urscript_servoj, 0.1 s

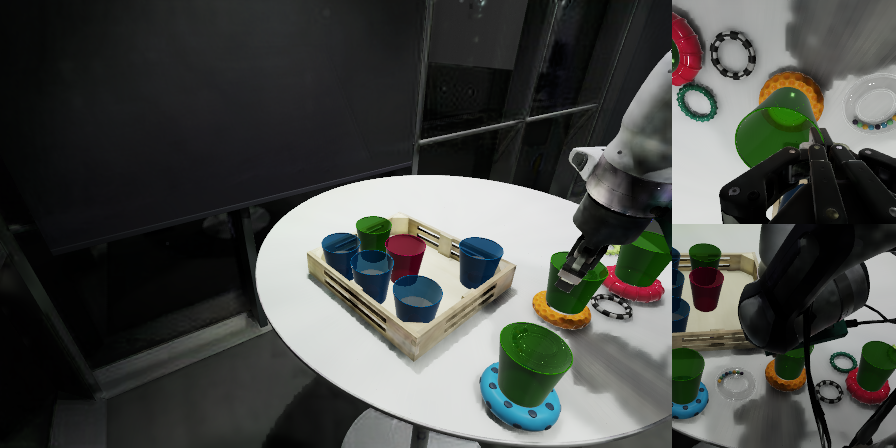R joints -8 7 11 -150 -29 164 19, 471 44 91, 17 -8 -98, -21 97 -12, 4. Camera 286 563 448, 76 -42 -49, -51 -86 -4
servoj([-0.1365, 0.1216, 0.1983, -2.6181, -0.5020, 2.8570, 0.3291])
rq_move(244)

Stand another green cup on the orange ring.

servoj([-0.1299, 0.1266, 0.1954, -2.6149, -0.5003, 2.8572, 0.3307])
rq_move(255)
